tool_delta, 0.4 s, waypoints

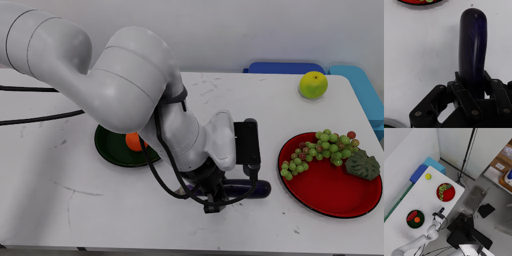R 67 545 292, 34 93 16, 0 17 -98, 32. Camera 647, 1 77 64, 100 -1 0

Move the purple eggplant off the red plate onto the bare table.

R432519526500501501468
